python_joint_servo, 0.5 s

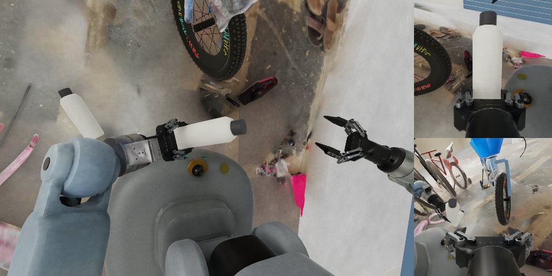R joints -103 42 54 103 33 -16 -58, 285 -291 466, 39 72 -57, 71 -63 -31, 104. L joints 78 -70 -22 -95 16 3 64, 249 41 311, 12 -78 -61, -97 -23 11, 64. Camera 298 200 836, -10 -37 -92, 4 -93 37
right.servo_j([-1.801, 0.736, 0.941, 1.806, 0.577, -0.273, -1.020])
right.gripper.move(0.104)
left.servo_j([1.359, -1.222, -0.385, -1.663, 0.274, 0.059, 1.112])
left.gripper.move(0.064)

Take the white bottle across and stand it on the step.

right.servo_j([-1.736, 0.836, 0.763, 1.767, 0.514, -0.101, -0.993])
left.servo_j([1.243, -1.322, -0.293, -1.531, 0.274, -0.073, 1.087])
left.gripper.move(0.023)
